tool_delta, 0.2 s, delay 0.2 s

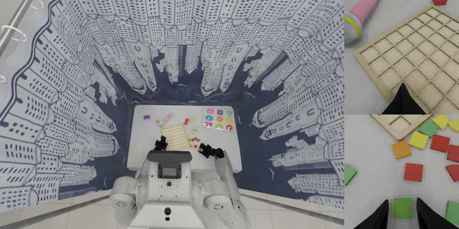R 236 1371 213, -59 76 25, 45 6 89, 34. L -74 1357 305, 37 60 71, 89 0 -46, 0. Camera 1393, -1 93 37, 100 1 0

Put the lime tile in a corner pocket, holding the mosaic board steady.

R493502506502500499501 L490499512500500500500
